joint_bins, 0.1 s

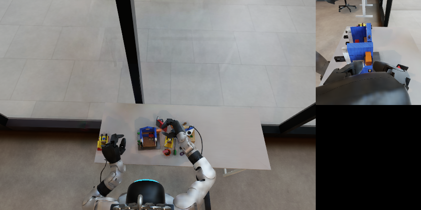R joints -50 -47 52 13 40 27 -6, 375 -73 130, -2 88 -47, 100 2 -1, 20, tips -20 74 128, -20 99 122, -51 43 53. L joints -7 35 -33 -38 17 49 59, 304 127 218, 85 -44 -30, 47 34 82, 15, tips 19 70 124, 14 87 122, 47 33 51. Camera 31 -30 1110, 45 -1 -89, 0 -100 2

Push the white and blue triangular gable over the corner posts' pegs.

128 128 128 128 128 128 128 67 128 128 128 128 128 128 128 128 128 128 128 128 128 128 128 128 55 128 128 128 128 128 128 128 128 128
